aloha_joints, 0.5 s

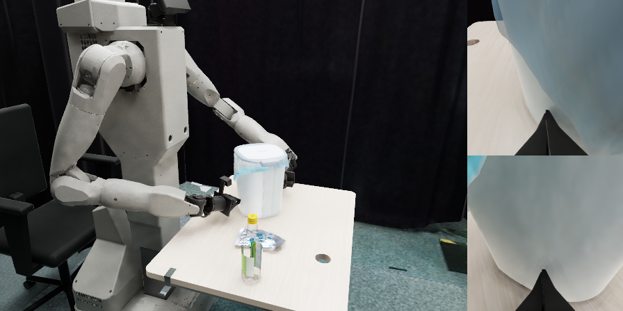R joints 23 -14 19 106 4 -1 38, 369 33 54, 47 85 -25, 87 -48 -1, 0. L joints 20 48 -47 -75 38 -22 67, 494 189 60, -3 -97 -26, -100 4 -2, 0. Camera 771 -1126 698, -32 88 -34, 94 34 0
[0.343, 0.842, -0.818, -1.306, 0.657, -0.390, 1.177, 0.00, 0.397, -0.246, 0.333, 1.845, 0.067, -0.020, 0.668, 0.00]

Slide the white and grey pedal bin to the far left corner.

[0.286, 0.883, -0.776, -1.315, 0.704, -0.381, 1.072, 0.00, 0.248, -0.173, 0.337, 1.730, 0.072, -0.065, 0.642, 0.00]
